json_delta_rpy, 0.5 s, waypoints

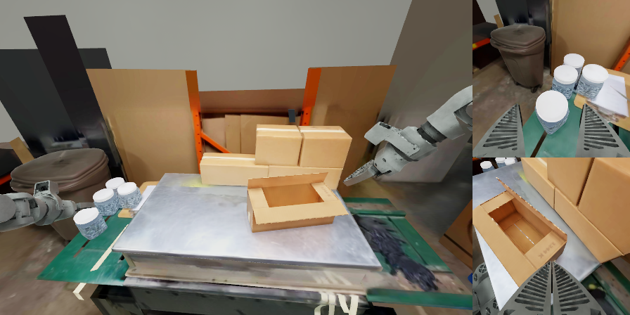R 581 -354 176, 33 42 -85, 78 -62 0, 0. L 638 691 10, 68 31 -67, 41 -91 0, 113. Base. Camera 59 28 577, 87 0 -50, -1 -100 -1

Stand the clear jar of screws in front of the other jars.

{"done": true}
